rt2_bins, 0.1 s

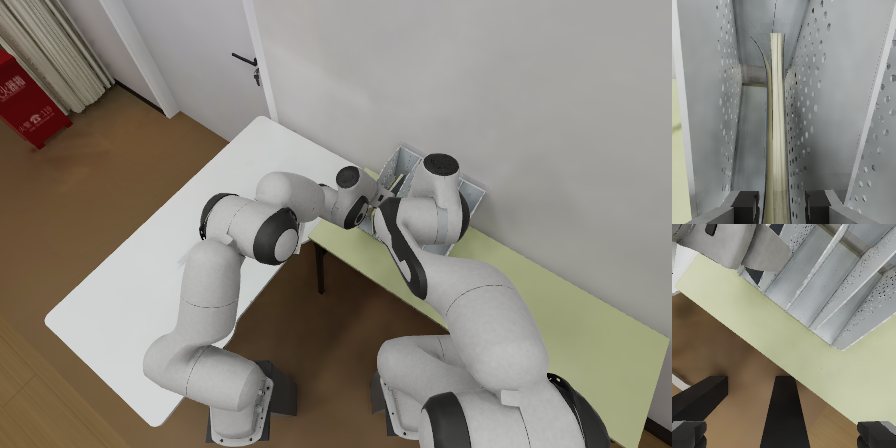R 331 -253 382, -1 2 -100, -1 -100 -2, 78. L 564 -199 167, 26 -41 -88, -64 -75 17, 24. Camera -109 -48 1244, 48 0 -88, -3 -100 -2

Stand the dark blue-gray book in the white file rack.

0 128 128 128 128 128 128 0 124 131 140 128 128 128 171
